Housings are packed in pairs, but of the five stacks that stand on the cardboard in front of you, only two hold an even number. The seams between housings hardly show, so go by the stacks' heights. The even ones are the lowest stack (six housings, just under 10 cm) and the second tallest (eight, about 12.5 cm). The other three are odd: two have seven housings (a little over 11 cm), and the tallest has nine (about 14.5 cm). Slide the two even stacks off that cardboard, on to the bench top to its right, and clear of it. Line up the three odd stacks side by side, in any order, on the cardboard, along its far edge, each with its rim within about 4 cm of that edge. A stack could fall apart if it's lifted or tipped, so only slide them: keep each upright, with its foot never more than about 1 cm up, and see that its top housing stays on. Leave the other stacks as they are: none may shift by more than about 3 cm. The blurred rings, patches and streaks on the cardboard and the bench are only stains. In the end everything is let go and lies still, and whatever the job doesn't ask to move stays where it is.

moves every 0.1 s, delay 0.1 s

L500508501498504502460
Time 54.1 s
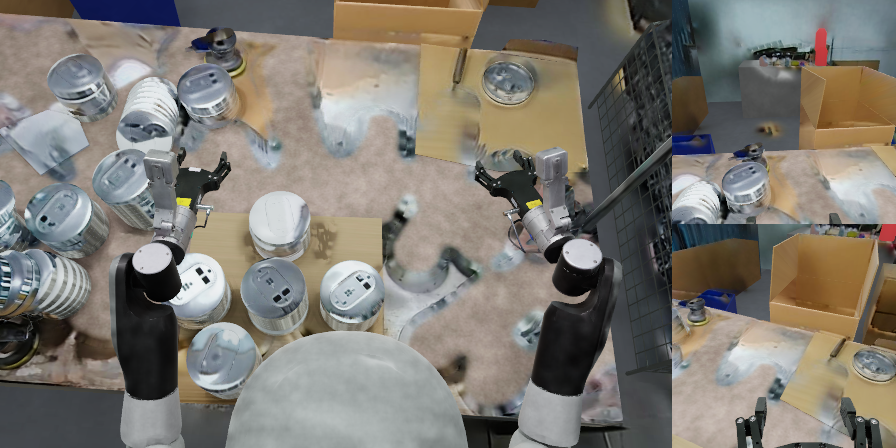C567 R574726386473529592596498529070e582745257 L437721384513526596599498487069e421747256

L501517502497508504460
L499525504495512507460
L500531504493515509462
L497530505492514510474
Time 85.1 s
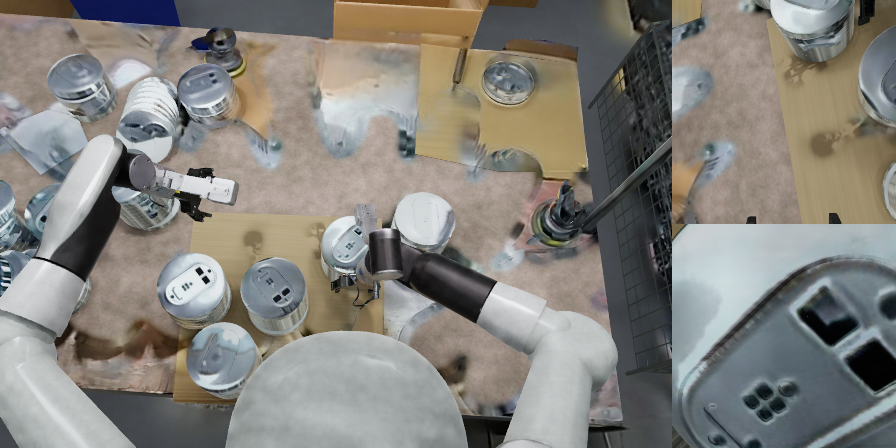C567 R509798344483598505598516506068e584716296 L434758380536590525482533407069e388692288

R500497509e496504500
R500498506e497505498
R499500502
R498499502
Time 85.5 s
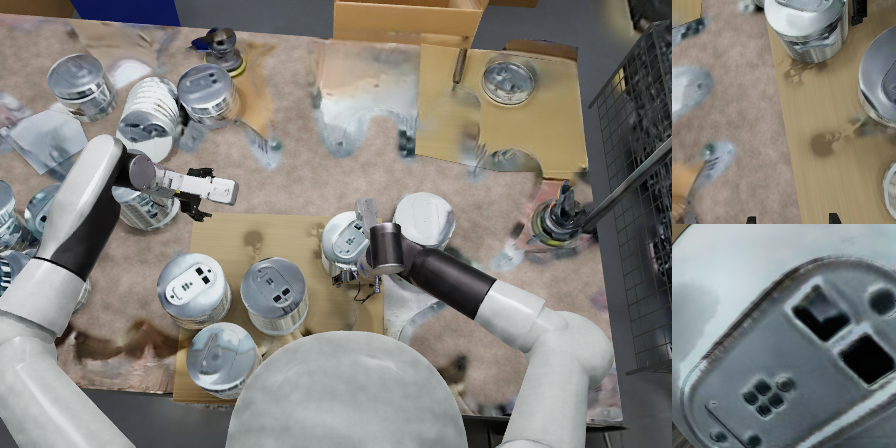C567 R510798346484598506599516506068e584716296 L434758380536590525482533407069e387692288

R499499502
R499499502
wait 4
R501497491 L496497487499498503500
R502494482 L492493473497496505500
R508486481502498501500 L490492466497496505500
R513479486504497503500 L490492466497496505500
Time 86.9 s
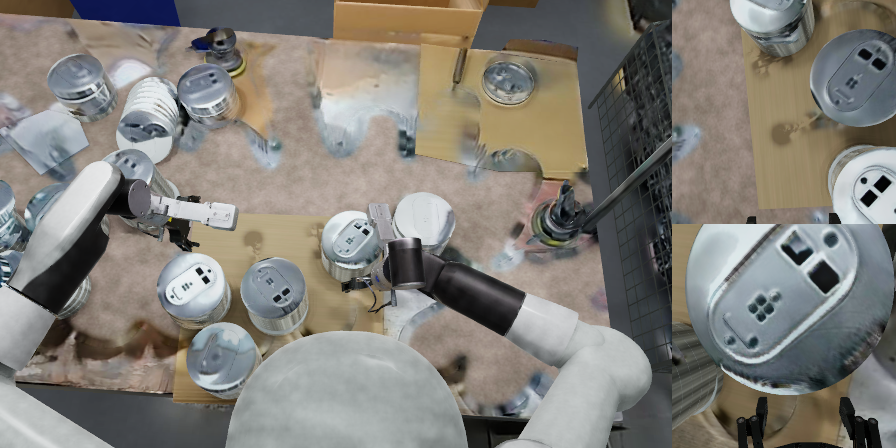C567 R514787341479597514597520511068e596712290 L429754361525595521488525404069e378687276

R524471499507499502500 L494498465496497503500
R517480499505499501500 L496499476498498502500
R516483507504500500500 L497500475498498502500
R518480515505501500500 L497501468497498503500
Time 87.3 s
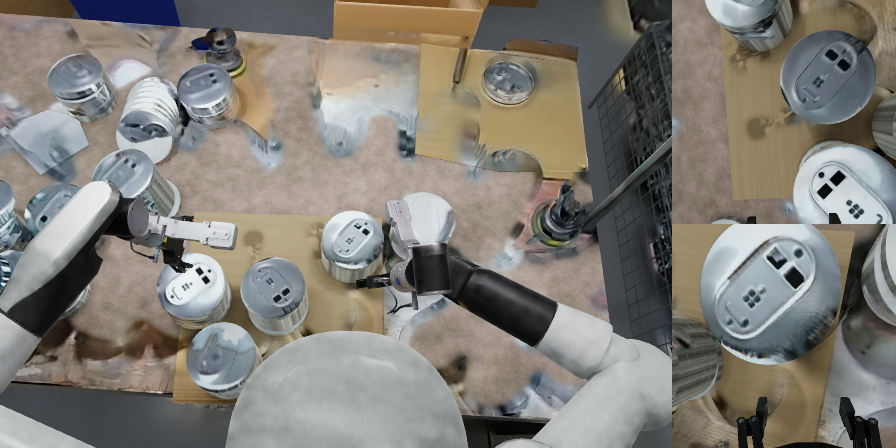C567 R521777341476595521597521514068e604707285 L427753349520596518490520403069e374684270

R521476520506502500500 L496501463496498503500e491489480
R514484512504501500500 L497501476498499502500e494489487
R512487516504501499500 L497500478499499502500
R514487524504502499500 L499502470497498502500
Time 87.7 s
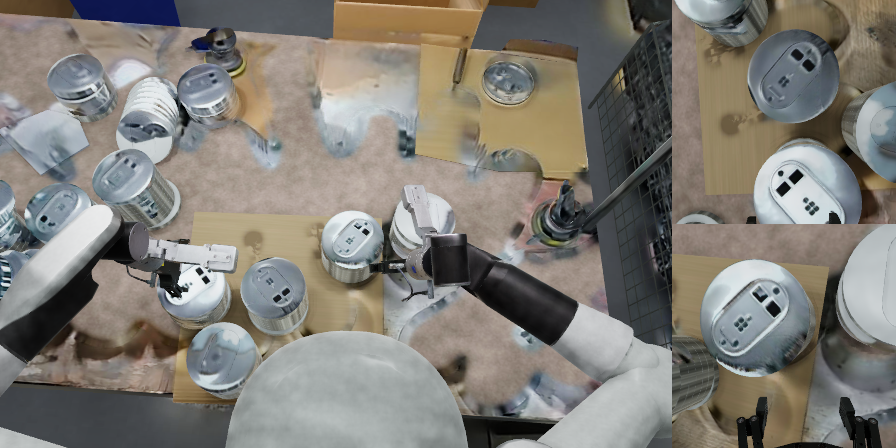C567 R527770347477593528597521513068e608704283 L426754337517598515492516402069e371681263

R517484530505503499500 L498503464496498502500
R512490520503502499500 L499502475
R510491521503502499500 L498504475498498501500
R511491525504503499500 L498505471497498502500
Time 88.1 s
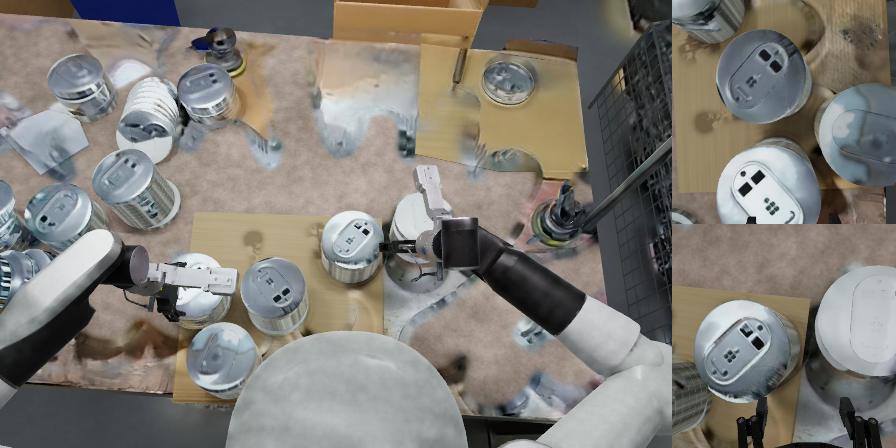C567 R533765357479592534598519511068e608702284 L425755326514598511494512401069e369680256

R510489525504503499500 L498506471497498502500
R507492519503502499500 L499505476497498501500
R504495512 L499504484
R504497509501501500500 L499505487
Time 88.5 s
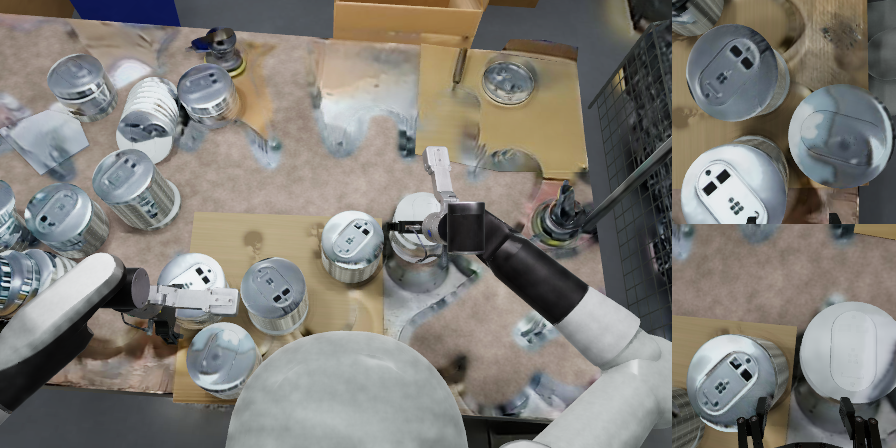C567 R536761367481590540598517508068e606702285 L425756316512599508497509400069e368680251

R504496510 L499505487499500501500
R504496510501500499500 L499505488498499501500
R502497508501500499500 L499504490
R502498506501501500500 L499503491
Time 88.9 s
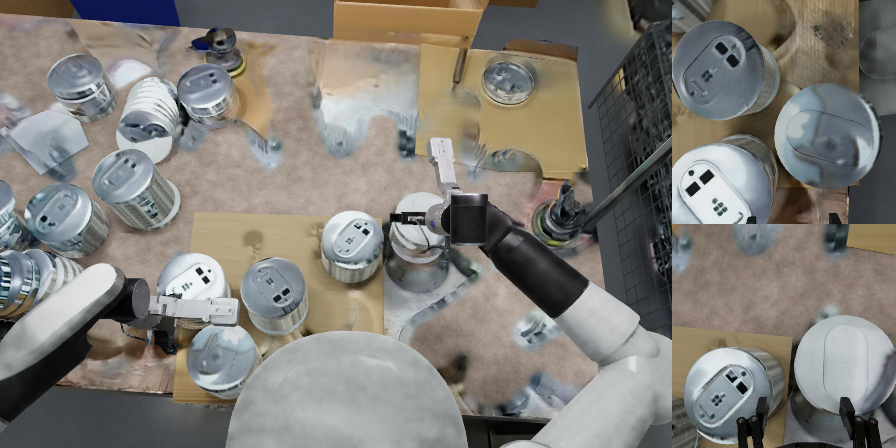C567 R538760371482589541598516507068e606701287 L424757312511599507498508400069e367680248

R502498505 L499503491
R503498505 L499504491498500500500
R502498506501500499500 L499504492
R501499504 L500502495
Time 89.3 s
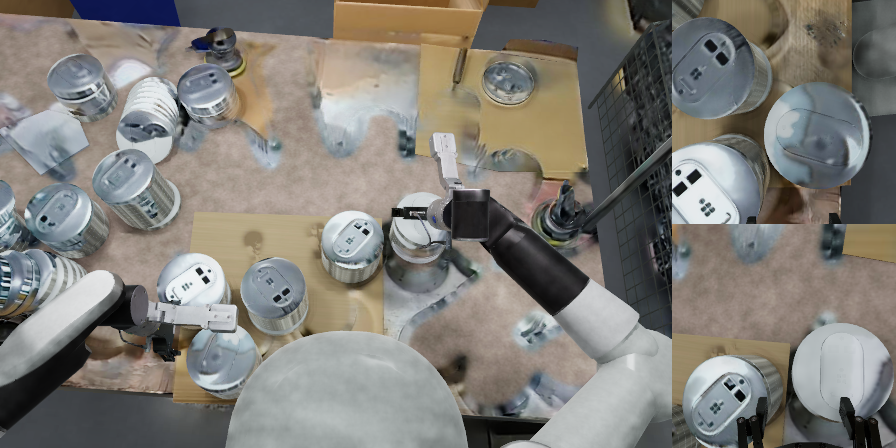C567 R539759373483589543598516506068e605701287 L424758309511599506498506400069e367680246

L500501497
L500501498
L501501498
L501501498
L500501499
L500501499
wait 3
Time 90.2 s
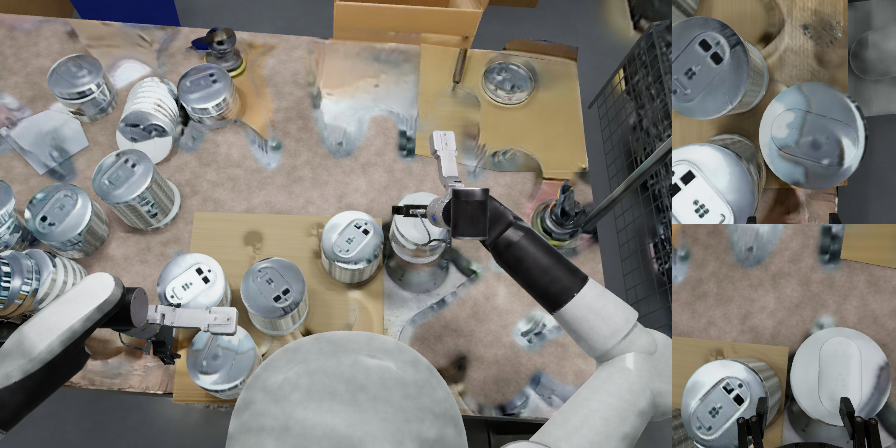C567 R539759374483589543599516506068e605701287 L424759308511599505498506400069e367680245

hold
L496510490501500501500
L492520481502501501500
L489529479499501501500
L487532485
L487533488498500501500
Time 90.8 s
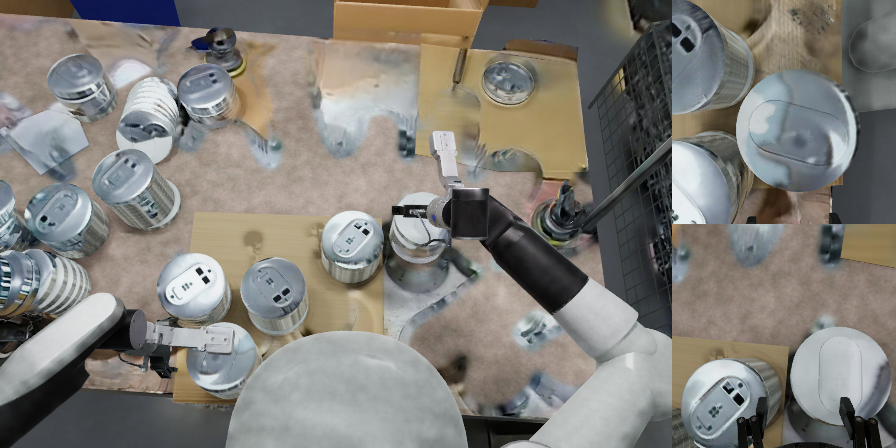C567 R539759374483589543599516506068e605701287 L421767303510599507496507400069e367679240

L491534490497499501500
L496536493495499501500
L499537494495499501500
L500524496497499500500
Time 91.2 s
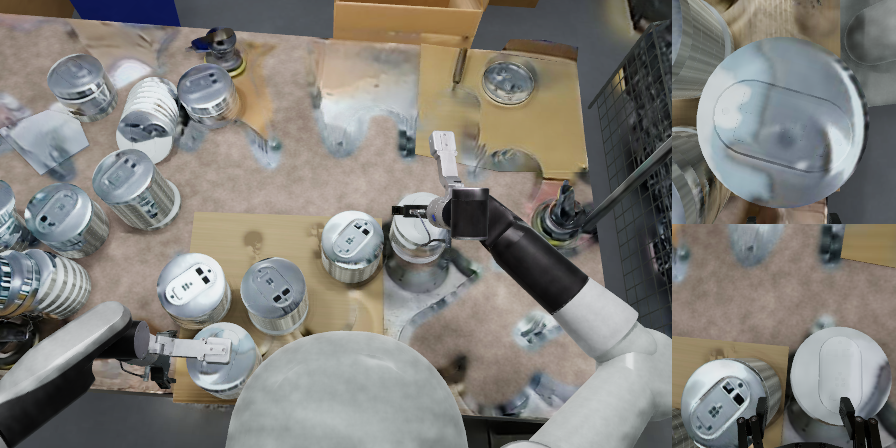C567 R539759374483589543599516506068e605701287 L418781300508600503497503400069e367681244

L503524498495499500500
L506531503494499500500
L507533502494499500500
L508524501496499500500
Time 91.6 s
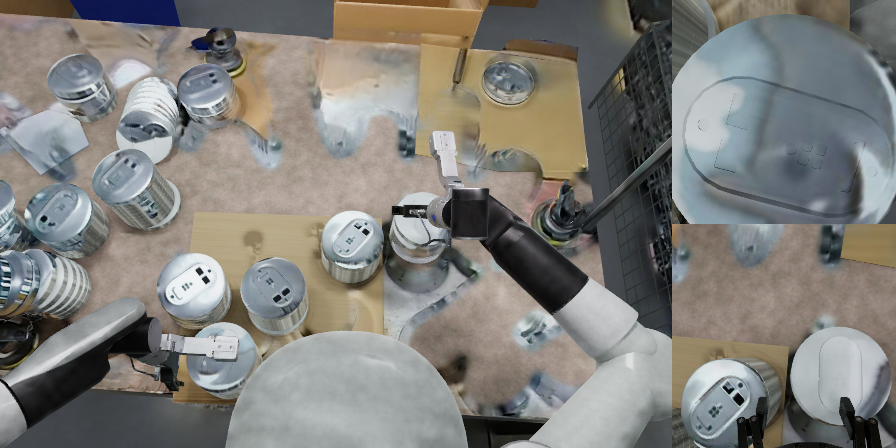C567 R539759374483589543599516506068e605701287 L419793300509600496499496400069e368685253

L510517501497499500500
L513509501
L514503501500501500500
L519499500501504500500e503509506
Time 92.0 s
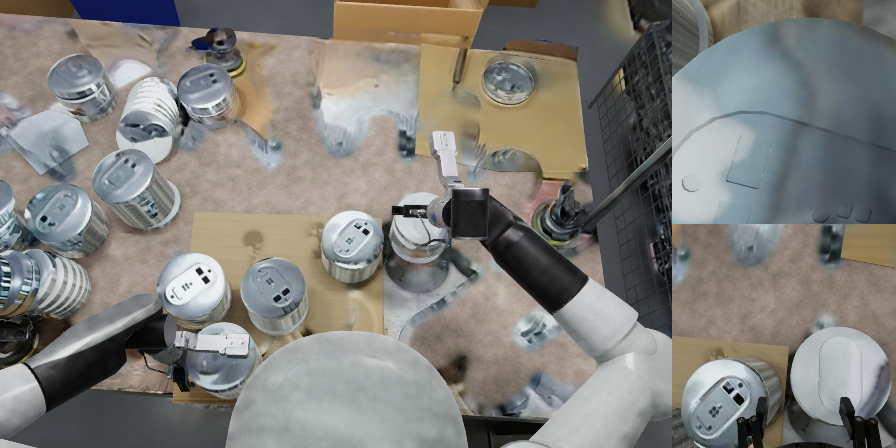C567 R539759374483589543599516506068e605701287 L423799300509599493500493400069e371689260

L522498500502506499500e504510507
L533498496501504498500
L539498493
L543498490501497497500
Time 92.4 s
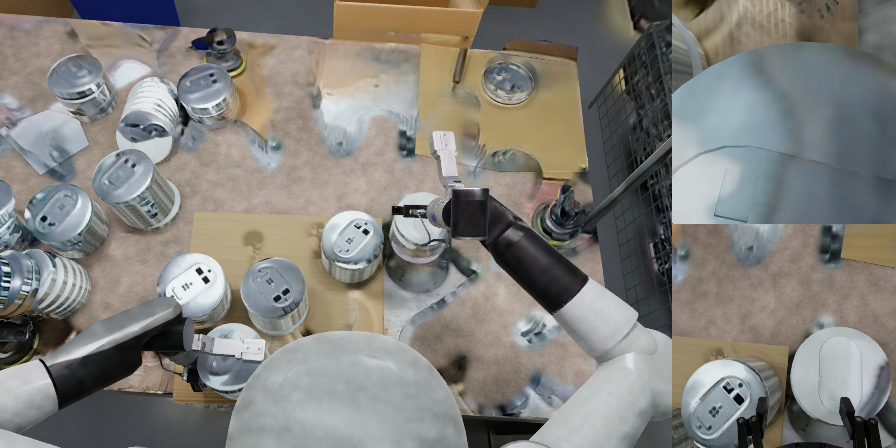C567 R539759374483589543599516506068e605701287 L431799299507600494496494400069e372693263

L541498487501492497500
L526499490500495498500
L529499491501495498500
L533499492502489499500
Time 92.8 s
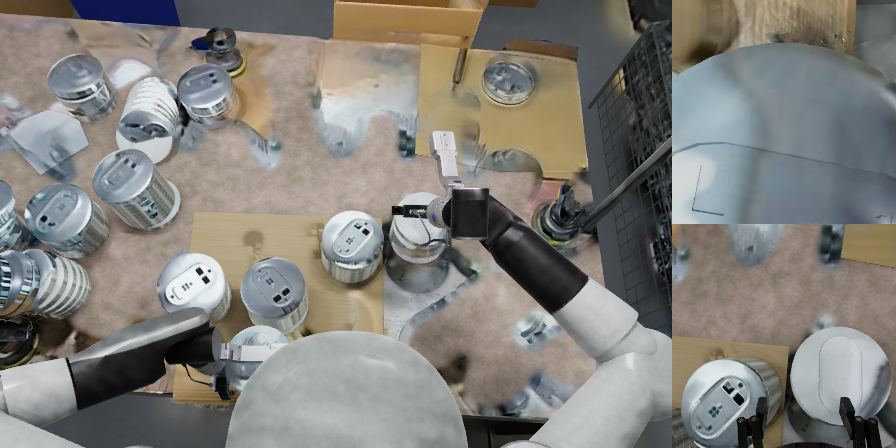C567 R539759374483589543599516506068e605701287 L444799296509600497505496400069e375699267

L531498491501494498500
L530498495501495498500
L533499500502492499500
L531498499501496498500
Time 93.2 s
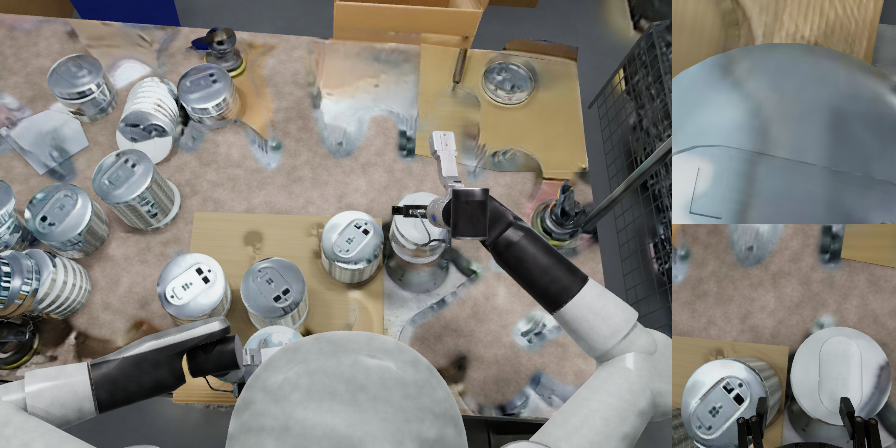C567 R539759374483589543599516506068e605701287 L454799293510600499518498402069e380706269

L527498507503497501500e521492538
L533497511504496501500
L527497509503499499500
L527498509502500499500
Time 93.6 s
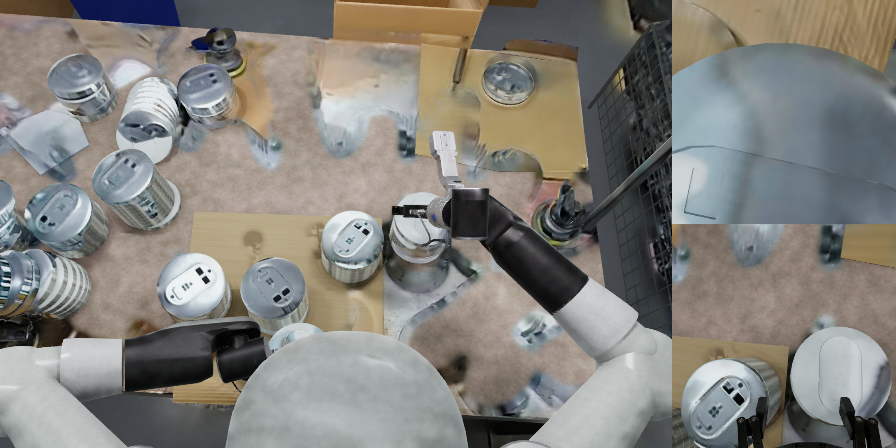C567 R539759374483589543599516506068e605701287 L466799294509600502524500403069e388707282

L531499512503499500500e528504525
L529497510503501499500e524499523
L526497512503502500500
L530498516503502500500
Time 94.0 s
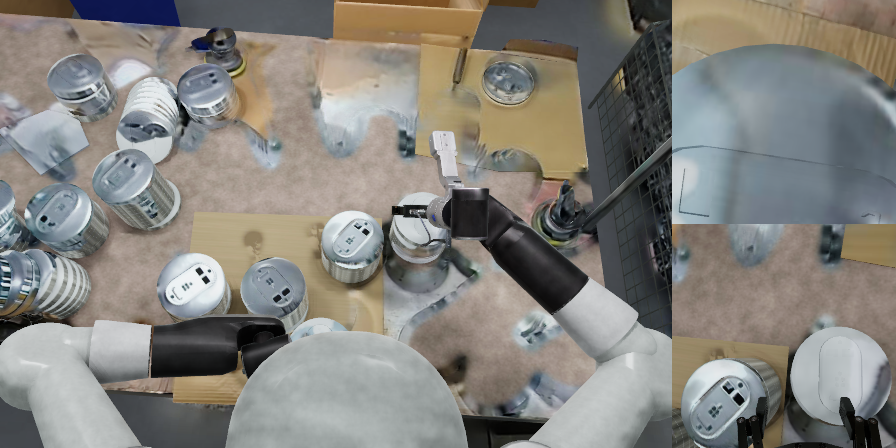C567 R539759374483589543599516506068e605701287 L475799297508600504524502403069e397708290

L528497512503502498500e524496519
L526497512502504499500e526489522
L529497518503506501500
L526496515503504499500
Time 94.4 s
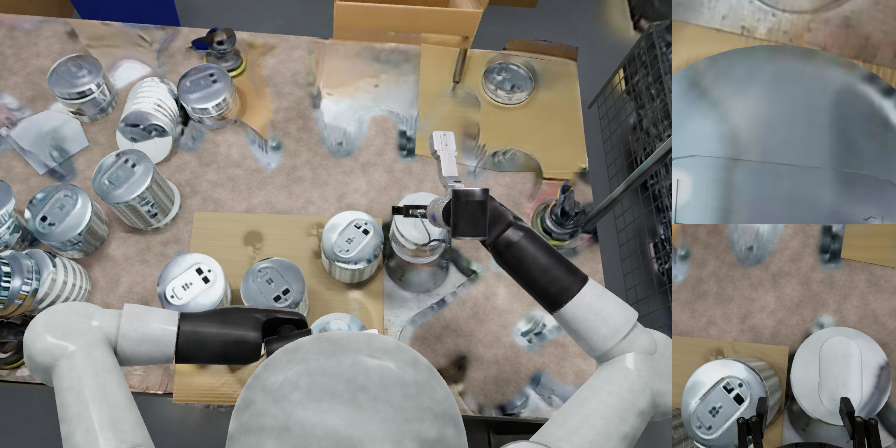C567 R539759374483589543599516506068e605701287 L485799301508600506520504402069e406707296

L526497513503505499500
L531498517503507499500e535479522
L526496514503506499500e531475521
L523495516504507500500
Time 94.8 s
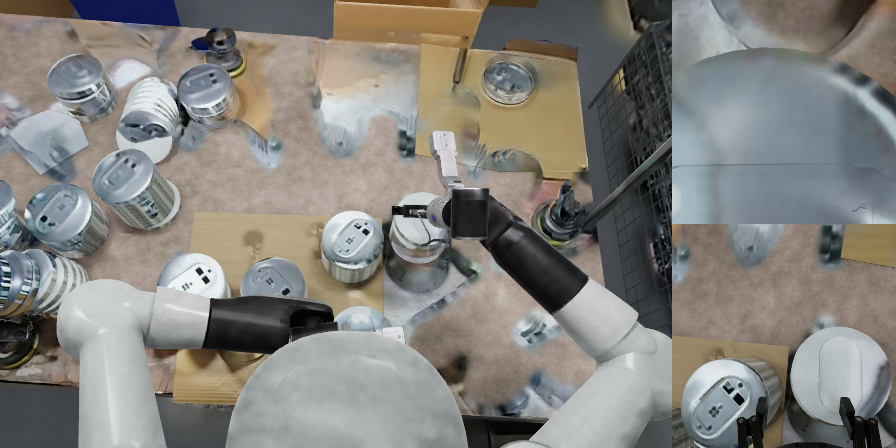C567 R539759374483589543599516506068e605701287 L496799305509599507512506401069e418704303

L529498516503510499500
L526497513503507498500e529478512
L525497512503508498500e530476511
L529498515503512499500
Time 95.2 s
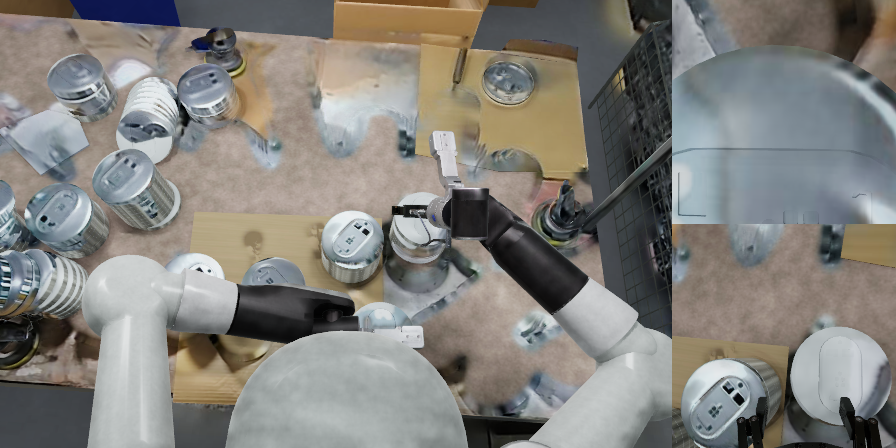C567 R539759374483589543599516506068e605701287 L504799310511599509502509400069e429697308

L526496512502508498500
L526496511502509498500
L532498511502513498500
L528496509503509498500
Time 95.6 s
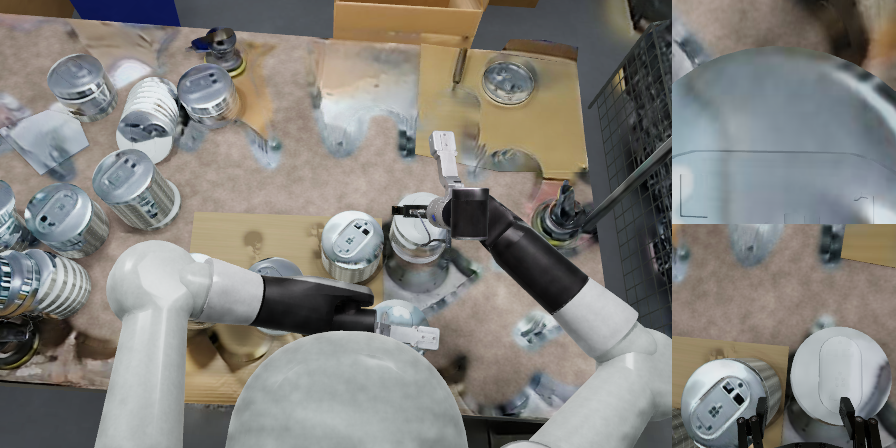C567 R539759374483589543599516506068e605701287 L514799314514599509487511401069e439691310

L526497507503509499500
L528498506502511499500
L530496505502510498500e518503497
L524497503501508499500e512509497
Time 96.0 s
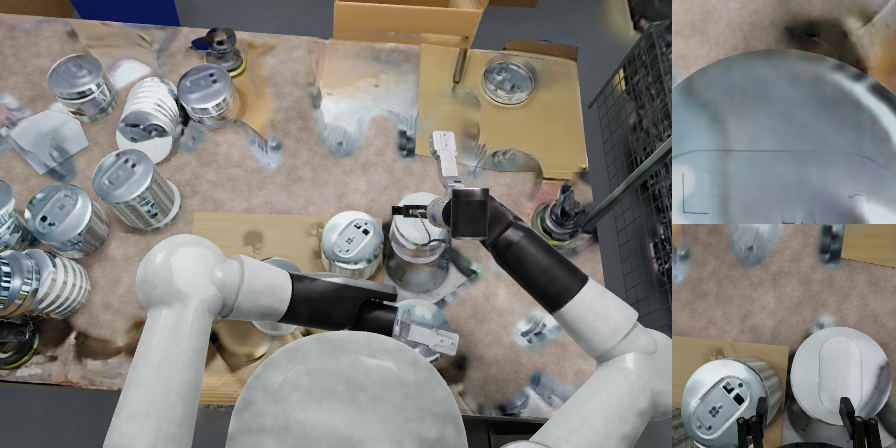C567 R539759374483589543599516506068e605701287 L524798318516598510473514405069e449688310

L521499499500506498500
L521498497500506498500
L518498497500505498500
L515498496499503498500
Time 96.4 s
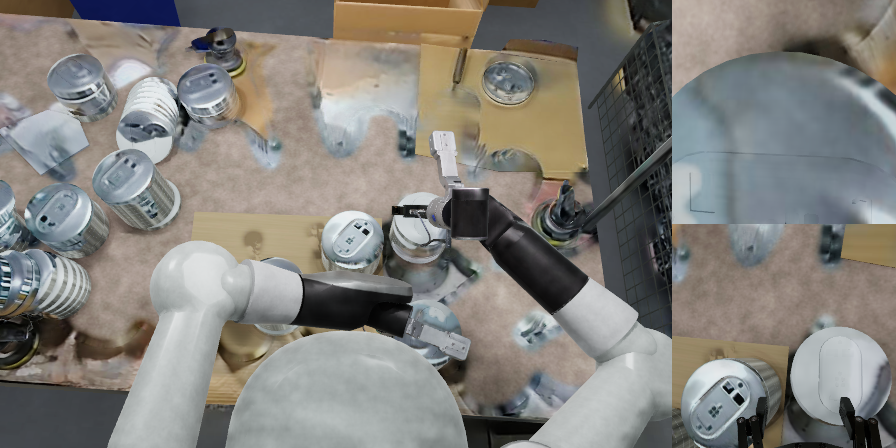C567 R539759374483589543599516506068e605701287 L530798319517598511464516408069e453692309

L511498496
L511498496500502499500
L512498497500503499500
L513498495499503498500
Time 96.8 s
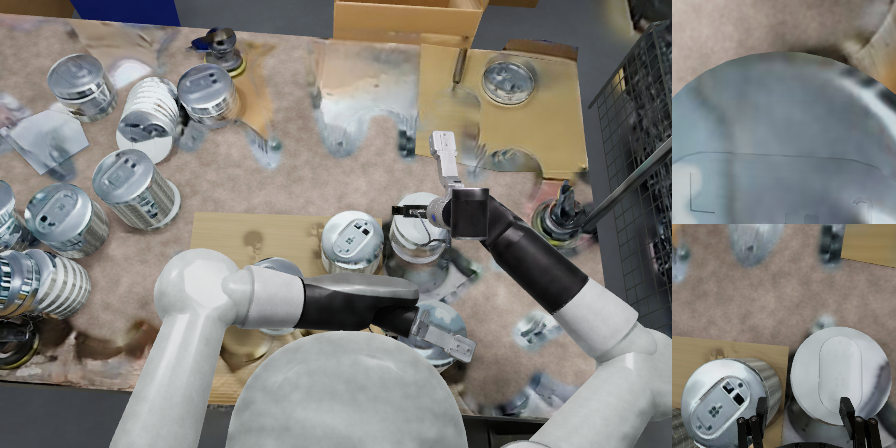C567 R539759374483589543599516506068e605701287 L533798320517598511461517409069e453696307

L513498496499503498500
L510498496
L507498495
L505498496
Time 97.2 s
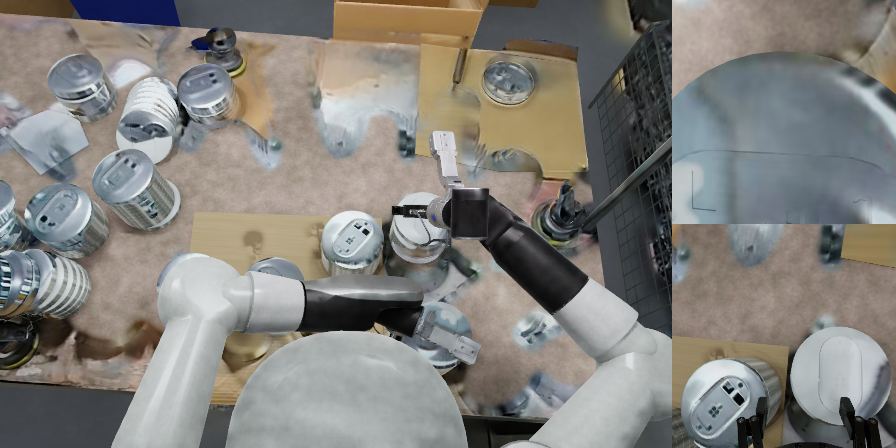C567 R539759374483589543599516506068e605701287 L535798319518598510459517410069e452700306

L505498496
L505498496
L505498496
L505498496
L505498496
L505498496
L505498496
L505498496
L505498496
L505498496
L505498496
L496495500
L488492503499500498500
L480480504497495495500
L477469503495491492500
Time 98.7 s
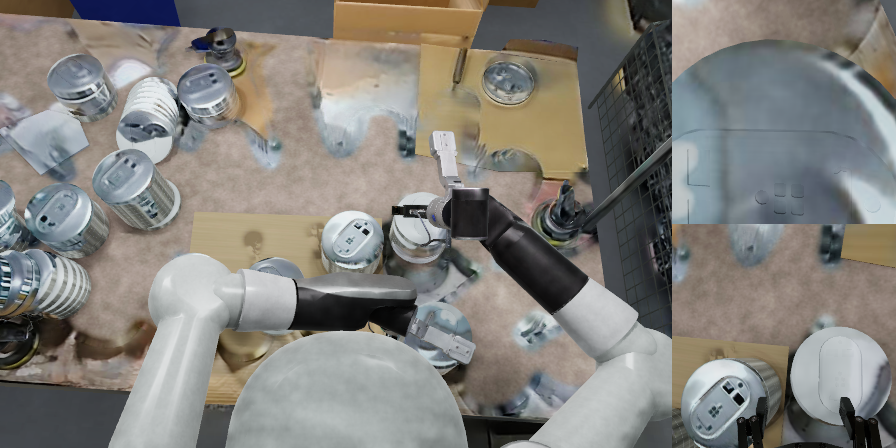C567 R539759374483589543599516506068e605701287 L532796319521598508460516410069e447700307

L474467500494487491500
L472470498494484492500e446509493
L473474494493483493500
L474477492493482494500
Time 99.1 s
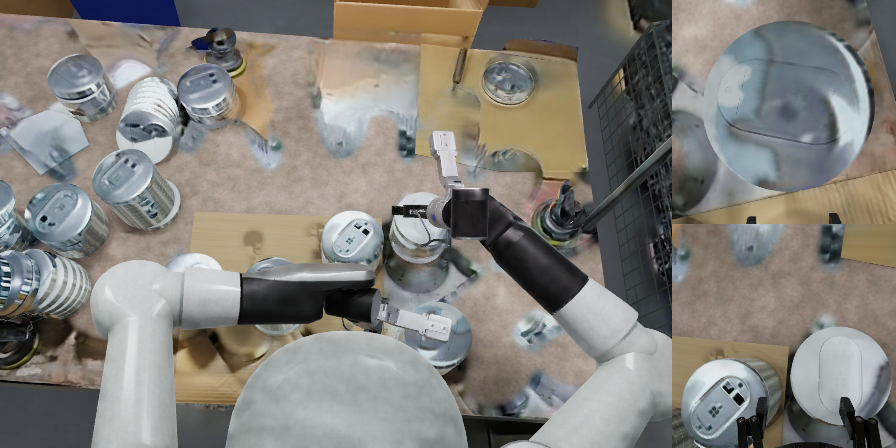C567 R539759374483589543599516506068e605701287 L522784318530595505479512403069e427701306

L475479492494482495500
L475480491494482496500
L475481491494482496500e468497488
L474481493495482497500
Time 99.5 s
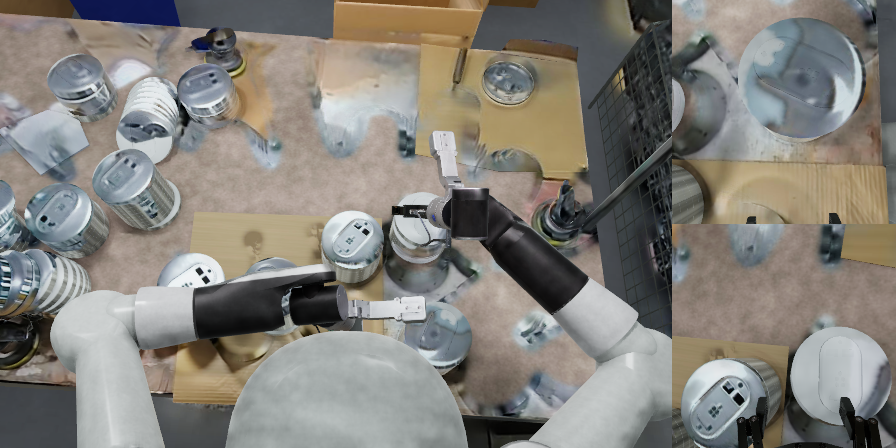C567 R539759374483589543599516506068e605701287 L511776313535593504506502400069e412707299

L471483497496482499500
L471486494495482499500e472497485
L470489494495482500500e473494485
L470490495495482500500
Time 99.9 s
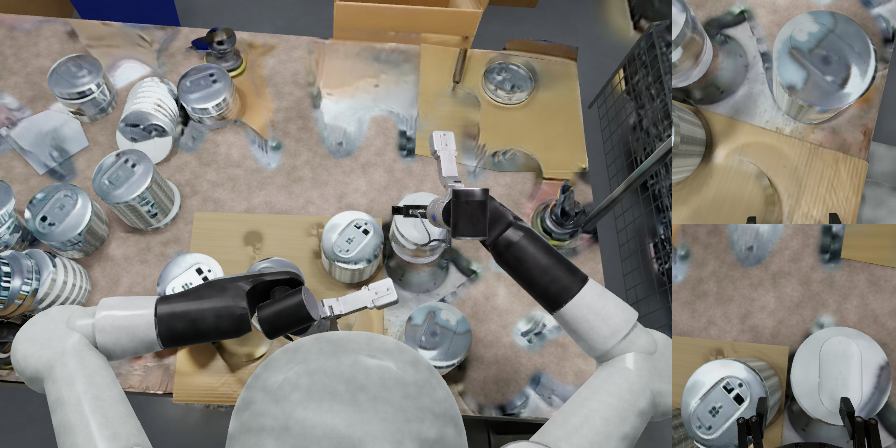C567 R539759374483589543599516506068e605701287 L500770310536593507532494406069e400705294

L470492496495482500500
L469494496494482501500
L469496496494482501500e476476487
L471497497495484501500e478476487
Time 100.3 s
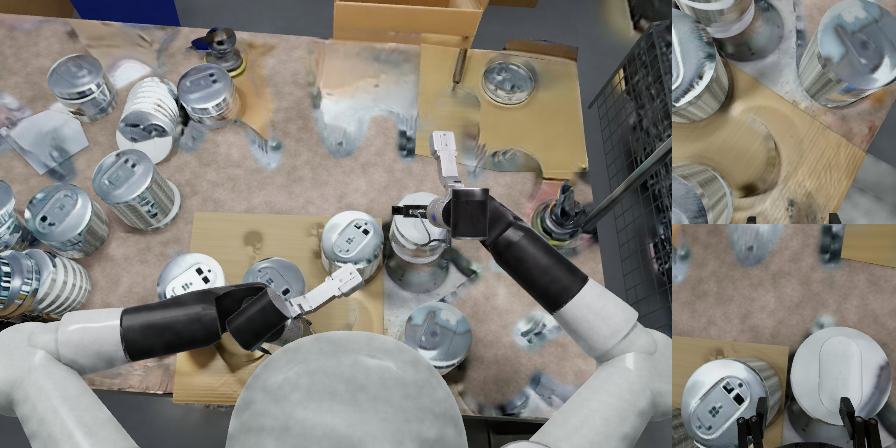C567 R539759374483589543599516506068e605701287 L488767307534594507556486419069e390701287

L479498500498490502500
L485499500498492501500
L486500498497491500500
L485501499497491501500
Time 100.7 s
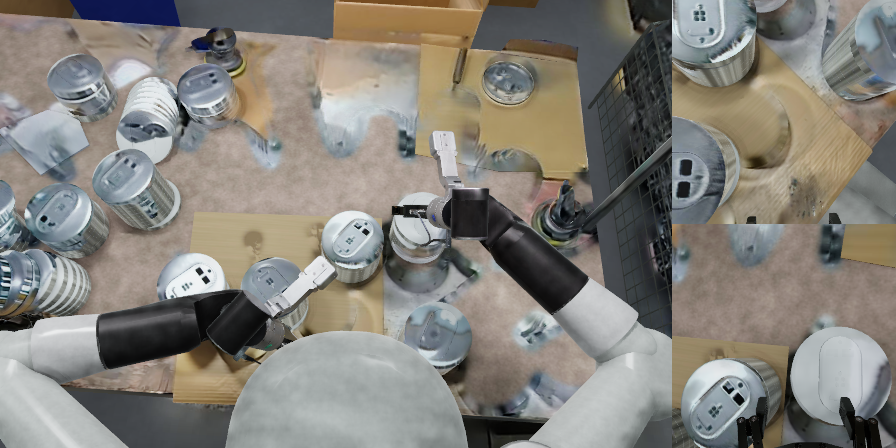C567 R539759374483589543599516506068e605701287 L480767305531595507569482429069e384695283

L488501498497493501500
L492500499498496500500
L493501500499496500500
L493502499499495500500e496493497
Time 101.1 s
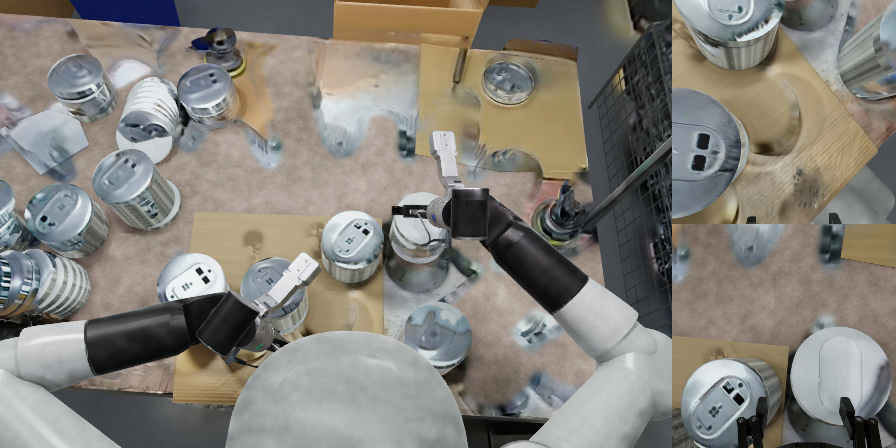C567 R539759374483589543599516506068e605701287 L476767305530595506575480437069e382694280

L493502498498495500500e496493497
L493501500498496501500
L494501500499496501500
L497501501
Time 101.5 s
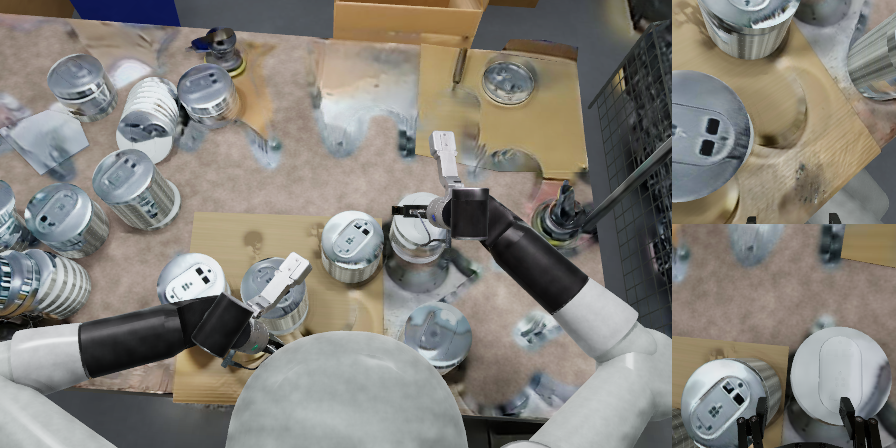C567 R539759374483589543599516506068e605701287 L473768304529595505579479442069e380692279

hold
hold
hold
L496508500498496500500
L493516499496491501500
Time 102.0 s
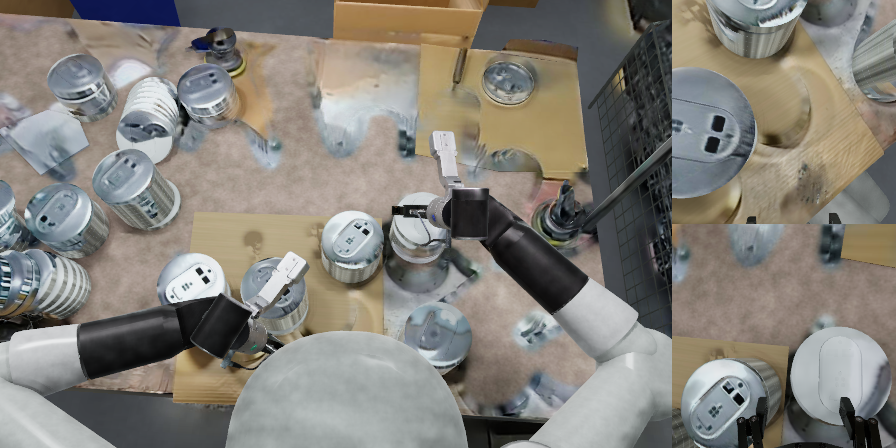C567 R539759374483589543599516506068e605701287 L472769304529596506580479444069e380693278

L489527500493486501500
L488533502491484501500
L491522502494490501500
L494521505495491501500
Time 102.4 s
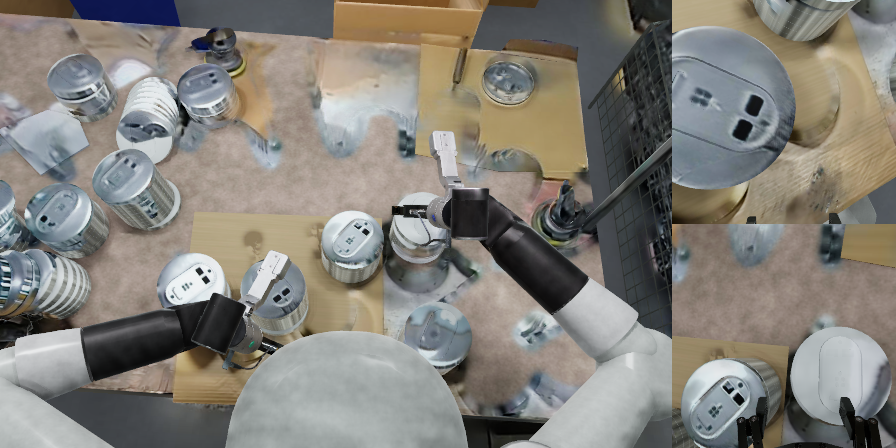C567 R539759374483589543599516506068e605701287 L468779305527596502589476462069e380696277

L494528509493487500500
L494525507494489500500
L495524508495491500500
L496529511494490500500e508519501
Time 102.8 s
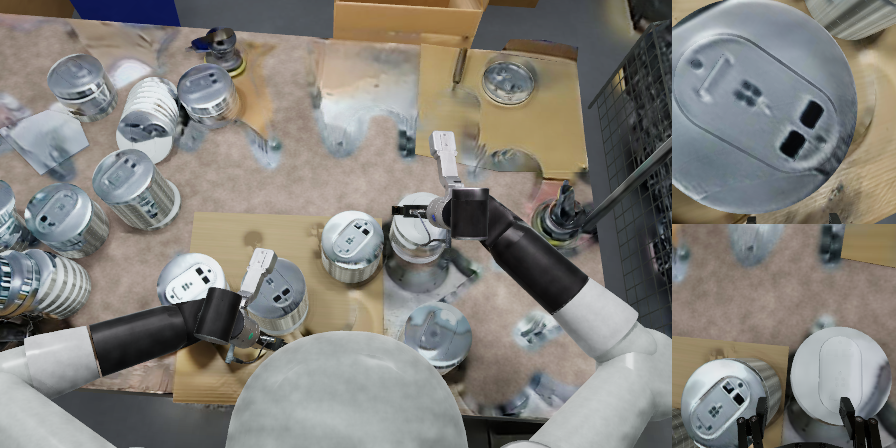C567 R539759374483589543599516506068e605701287 L466788308527596499594474478069e382699278

L496523508495493501500e507517500
L501511508498497500500
L503505512
L503502515
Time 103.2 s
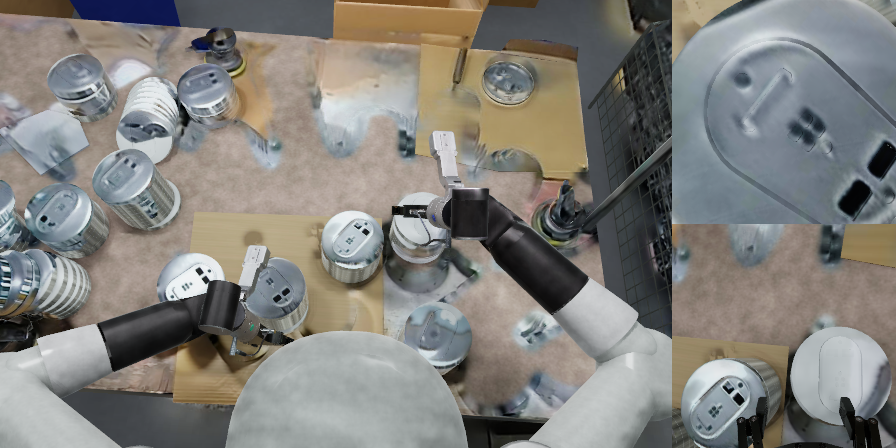C567 R539759374483589543599516506068e605701287 L465796312526596496596473487069e384704279

L504500516500499500500
L506497523500498499500
L507496528500498499500e512509508
L508496536501496500500e515512510
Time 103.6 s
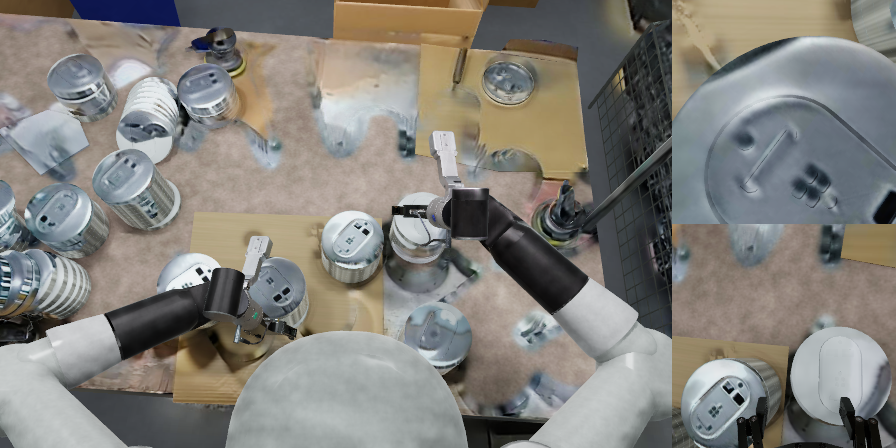C567 R539759374483589543599516506068e605701287 L467797318527596495596473488069e387705282

L510497540502495500500
L507498526502497499500
L506496527502497500500
L505497530501496500500
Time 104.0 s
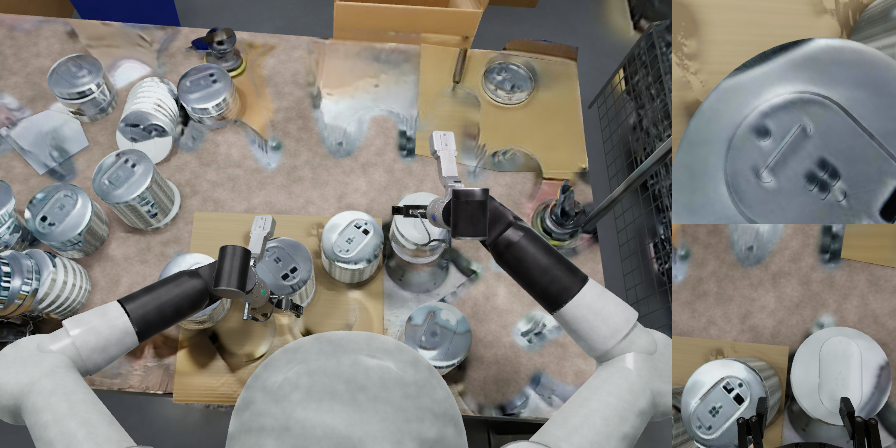C567 R539759374483589543599516506068e605701287 L470797328527596497596473493069e393709286

L505495530502496500500e514511505
L504496525502497500500e512513502
L506498519501497499500
L504498518501497499500
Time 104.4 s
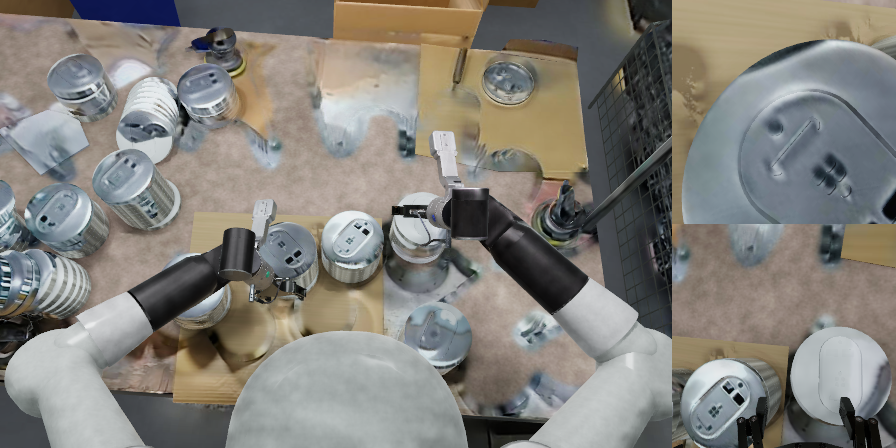C567 R539759374483589543599516506068e605701287 L471796338527596499596473497069e398712288

L503497516
L502496515501498500500e508508500
L501496511e506510497
L503498508
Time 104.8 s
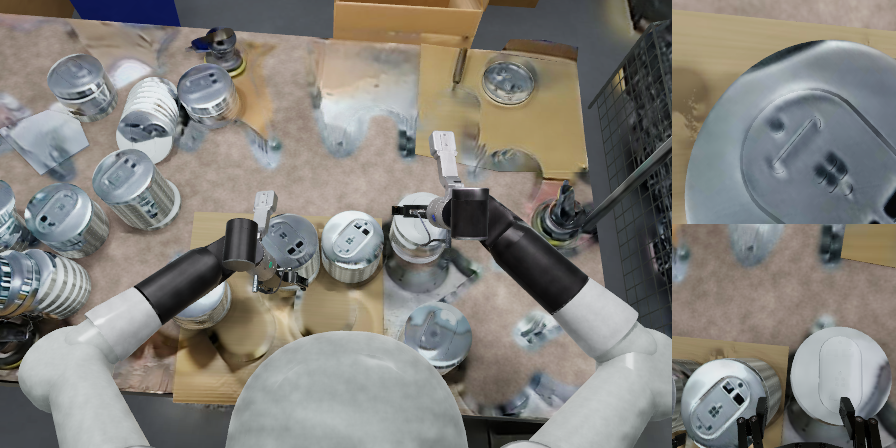C567 R539759374483589543599516506068e605701287 L472796342527596500596473499069e401714289

L502498509501498499500
L502497511
L501497512
L501497510501498500500e506507499
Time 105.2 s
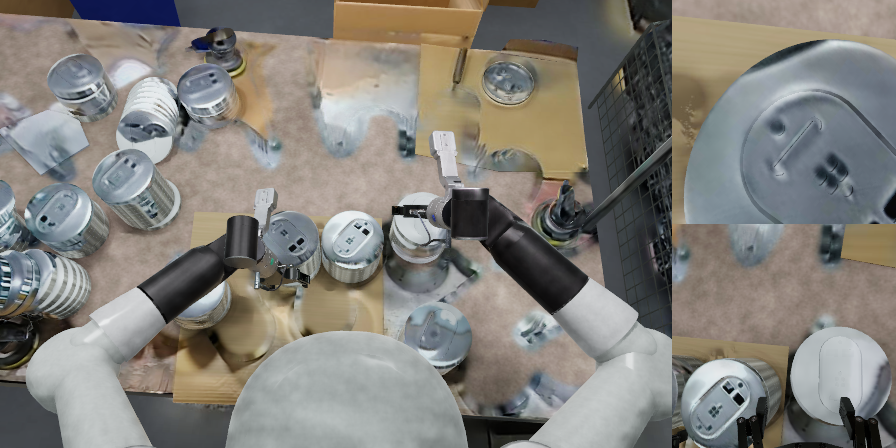C567 R539759374483589543599516506068e605701287 L473796344527596500596473500069e402715289

L500497508e504507498
L501499503
L500498503
L500498503
